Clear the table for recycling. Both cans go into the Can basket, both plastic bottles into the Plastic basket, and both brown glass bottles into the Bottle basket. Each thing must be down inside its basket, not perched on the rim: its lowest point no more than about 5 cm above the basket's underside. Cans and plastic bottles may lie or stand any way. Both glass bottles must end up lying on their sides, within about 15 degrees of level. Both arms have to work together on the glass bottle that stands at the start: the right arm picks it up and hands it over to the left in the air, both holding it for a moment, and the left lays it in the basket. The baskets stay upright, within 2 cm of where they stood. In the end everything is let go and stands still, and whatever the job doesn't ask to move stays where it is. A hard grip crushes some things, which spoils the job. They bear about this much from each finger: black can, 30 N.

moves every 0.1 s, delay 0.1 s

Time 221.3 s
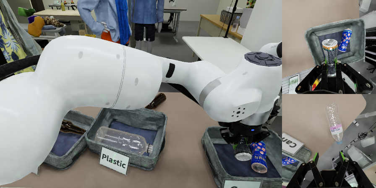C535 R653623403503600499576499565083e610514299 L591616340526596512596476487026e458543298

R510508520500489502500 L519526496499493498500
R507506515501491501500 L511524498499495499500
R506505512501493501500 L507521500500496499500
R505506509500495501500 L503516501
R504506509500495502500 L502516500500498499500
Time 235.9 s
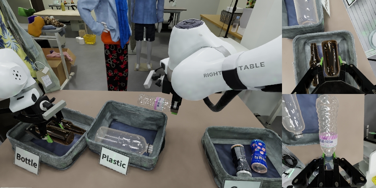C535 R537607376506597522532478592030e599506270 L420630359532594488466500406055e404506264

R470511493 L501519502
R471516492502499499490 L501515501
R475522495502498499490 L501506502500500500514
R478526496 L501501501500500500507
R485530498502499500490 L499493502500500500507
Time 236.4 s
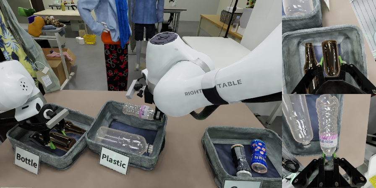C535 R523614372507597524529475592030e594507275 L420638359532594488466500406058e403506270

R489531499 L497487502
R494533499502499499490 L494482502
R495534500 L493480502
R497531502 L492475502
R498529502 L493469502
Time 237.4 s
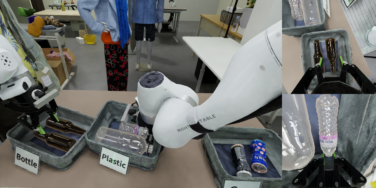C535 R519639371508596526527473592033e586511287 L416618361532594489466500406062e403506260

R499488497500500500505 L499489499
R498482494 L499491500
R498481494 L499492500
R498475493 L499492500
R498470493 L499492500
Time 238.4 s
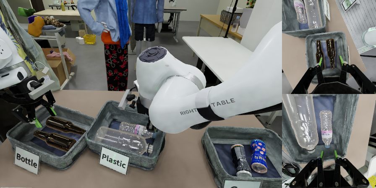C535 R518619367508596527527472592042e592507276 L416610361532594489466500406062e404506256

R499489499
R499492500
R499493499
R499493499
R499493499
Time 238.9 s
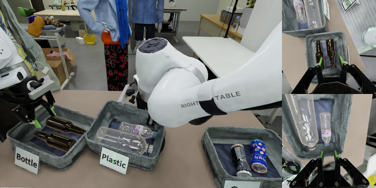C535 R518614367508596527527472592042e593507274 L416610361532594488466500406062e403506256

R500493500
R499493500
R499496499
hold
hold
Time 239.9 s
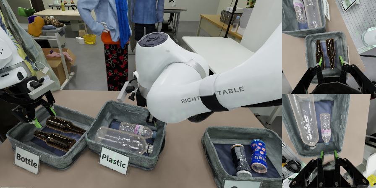C535 R517611367508596526527472592042e594507273 L416610361532594488466500406062e403506256

hold
hold
hold
hold
hold
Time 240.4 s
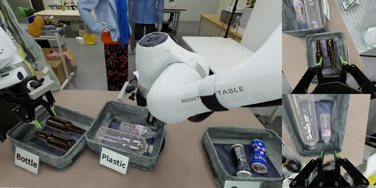C535 R517611367508596526527473592042e594507273 L416610361532594488466500406062e403506256

hold
hold
hold
hold
hold
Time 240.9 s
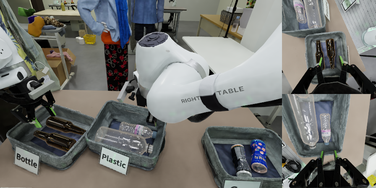C535 R517611367508596526527473592042e594507273 L416610361532594488466500406062e403506256

done
